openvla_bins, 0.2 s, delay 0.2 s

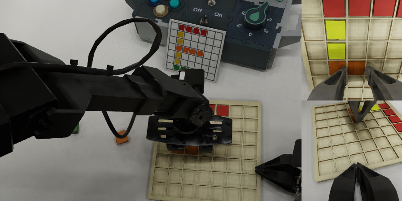R 211 134 699, -70 3 71, 35 -86 37, 0. L 82 94 737, 15 43 89, 98 5 -19, 28. Camera 729, -14 -43 -89

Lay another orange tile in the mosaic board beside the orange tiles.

128 128 128 128 128 128 0 125 125 122 128 127 126 111
